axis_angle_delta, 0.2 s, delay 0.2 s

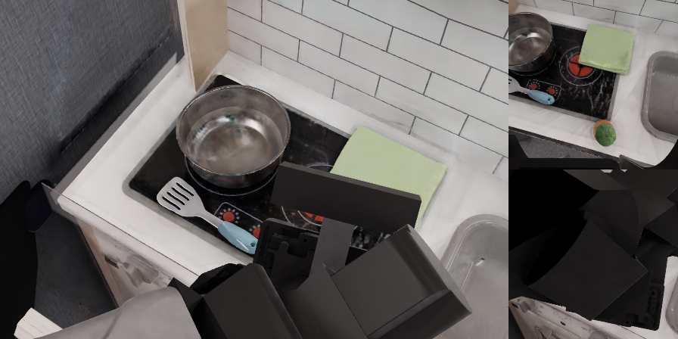R 253 -97 83, 61 15 -78, 25 -97 1, 56. Camera 81 -143 610, 45 27 -85, 52 -85 0

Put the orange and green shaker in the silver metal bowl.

position: -0.1 -1.3 0.4; rotation: 0.36 -0.49 -0.79 5.2; gripper: 5.6
